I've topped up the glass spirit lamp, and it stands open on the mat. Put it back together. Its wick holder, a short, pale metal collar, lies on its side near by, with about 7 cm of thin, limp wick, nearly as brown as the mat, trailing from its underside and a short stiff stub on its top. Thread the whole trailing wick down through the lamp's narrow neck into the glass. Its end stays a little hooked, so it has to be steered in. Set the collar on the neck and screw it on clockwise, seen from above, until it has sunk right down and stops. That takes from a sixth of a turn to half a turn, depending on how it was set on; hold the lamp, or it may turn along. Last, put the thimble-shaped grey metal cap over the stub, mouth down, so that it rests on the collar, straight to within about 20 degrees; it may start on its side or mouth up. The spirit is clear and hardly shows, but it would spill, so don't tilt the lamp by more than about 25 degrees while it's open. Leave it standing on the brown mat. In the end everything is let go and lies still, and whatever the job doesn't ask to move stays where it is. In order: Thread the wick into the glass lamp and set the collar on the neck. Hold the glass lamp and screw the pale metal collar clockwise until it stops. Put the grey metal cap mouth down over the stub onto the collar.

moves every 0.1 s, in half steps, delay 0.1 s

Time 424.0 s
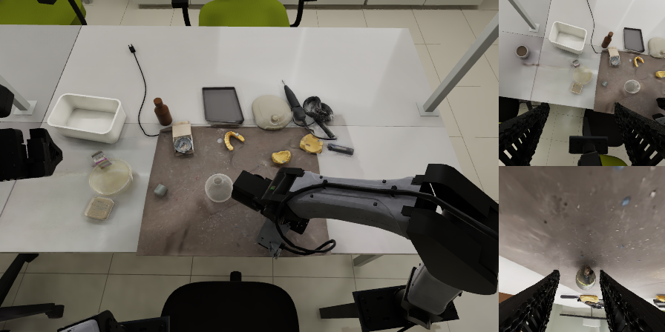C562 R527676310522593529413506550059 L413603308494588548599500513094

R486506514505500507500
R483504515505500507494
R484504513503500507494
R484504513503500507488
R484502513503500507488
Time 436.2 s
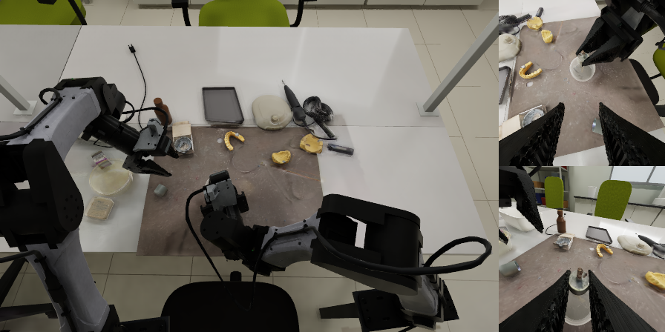C562 R481662328470523593595493532027 L455656332569570484478500402051

hold
R500502502500500500514 L501502504497492504500
R500502502500500500513 L503504509497484508500
R499498504500500502529 L505502507488468514500
R501494504502502502521 L510498500479454519500
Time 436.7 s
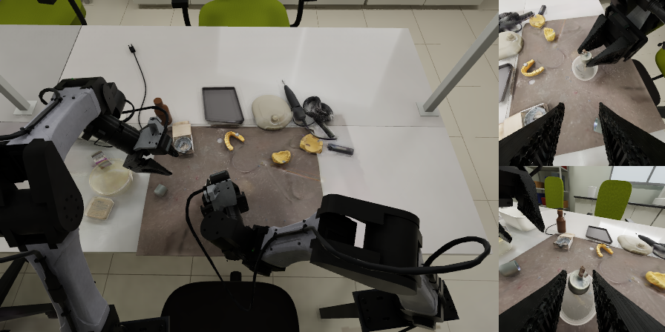C562 R481662328470523593595493532048 L455657334569572487484497401051

R505486493505504509533 L513486494472444524500
R509478481510506516522 L515470496471438526500
R514480466514508523523 L514466498469434527500
R514482454520510528513 L511472494465430527500
R508506451522506526507 L510478491463430526500
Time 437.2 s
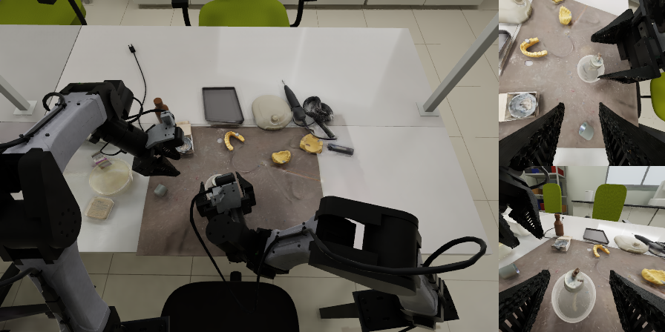C562 R483661327471517594596498529089 L458656333561579492515479403051

R507524459521506522500 L510480489463428526500
R506532475517506509500 L510478489465428527500
R505528483512504500500 L510478489467428527500
R500504488508502501500 L508476489467428529500
R493488491506502503500 L506476489467428529500
